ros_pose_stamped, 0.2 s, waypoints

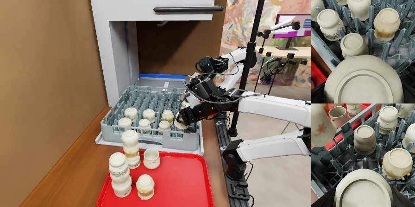R 193 -57 192, 55 59 -60, 69 -72 -7, 53. L 212 106 184, 59 -47 -66, -67 -74 -7, 68. Camera 207 764 624, 17 -85 -49, -98 -19 -2
right_pose: {position: {x: 0.1931, y: -0.0575, z: 0.1915}, orientation: {x: -0.835, y: -0.319, z: -0.402, w: 0.198}}
right_gripper: {position: 0.0525}
left_pose: {position: {x: 0.2124, y: 0.1064, z: 0.1838}, orientation: {x: 0.845, y: -0.339, z: 0.397, w: 0.118}}
left_gripper: {position: 0.0678}

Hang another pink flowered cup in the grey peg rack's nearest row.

right_pose: {position: {x: 0.1943, y: -0.0561, z: 0.1768}, orientation: {x: -0.828, y: -0.347, z: -0.403, w: 0.175}}
right_gripper: {position: 0.0119}
left_pose: {position: {x: 0.1953, y: 0.0709, z: 0.1737}, orientation: {x: 0.840, y: -0.341, z: 0.392, w: 0.156}}
left_gripper: {position: 0.0265}
